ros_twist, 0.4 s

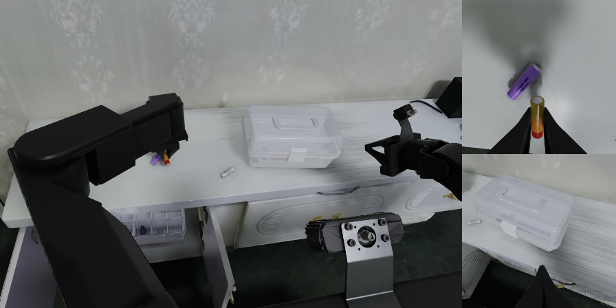R 506 -286 517, 77 27 -58, 34 -94 1, 0. L 663 172 367, 3 2 -100, 19 -98 -1, 12. Base. Camera 80 194 1022, 64 -22 -73, -20 -97 12

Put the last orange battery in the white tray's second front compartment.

right_twist: {linear: {x: 0.000, y: 0.000, z: 0.000}, angular: {x: 0.00, y: 0.00, z: 0.00}}
right_gripper: {position: 0.000}
left_twist: {linear: {x: -0.154, y: 0.124, z: 0.024}, angular: {x: 0.12, y: -0.63, z: -0.06}}
left_gripper: {position: 0.000}
cmd_vel: {linear: {x: 0.000, y: 0.000}, angular: {z: 0.000}}
